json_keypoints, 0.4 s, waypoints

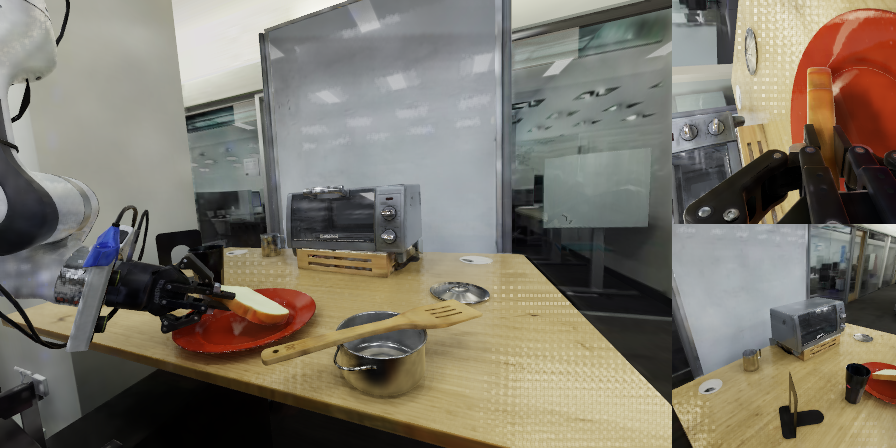R 395 -85 69, 66 -66 -37, -27 25 -93, 16. Camera 86 -478 250, 87 47 -13, 47 -88 -7
{"arm": {"points": [316.0, -6.2, 113.4, 400.0, -89.3, 85.8, 390.4, -80.2, 52.6]}}

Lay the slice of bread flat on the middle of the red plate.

{"arm": {"points": [327.0, -6.2, 111.5, 411.2, -89.7, 85.6, 401.9, -80.7, 51.8]}}
